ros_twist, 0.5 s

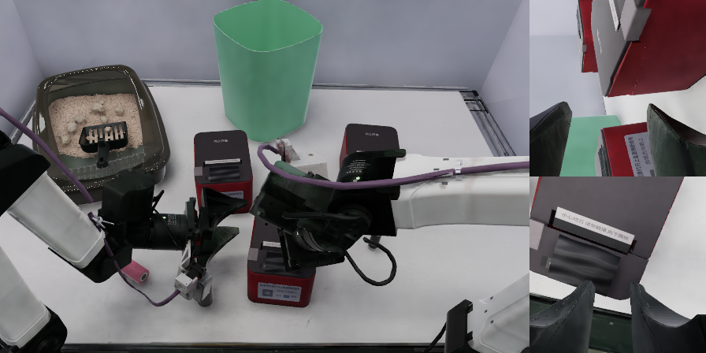R 142 -71 128, 57 12 -81, 22 -97 1, 30. L 229 31 105, 13 -97 -22, -16 20 -97, 59. Camera -243 3 699, 69 -2 -72, -1 -100 2

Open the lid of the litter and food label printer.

right_twist: {linear: {x: 0.000, y: 0.000, z: 0.000}, angular: {x: 0.00, y: 0.00, z: 0.00}}
right_gripper: {position: 0.030}
left_twist: {linear: {x: 0.000, y: -0.012, z: -0.001}, angular: {x: 0.00, y: 0.00, z: 0.00}}
left_gripper: {position: 0.060}
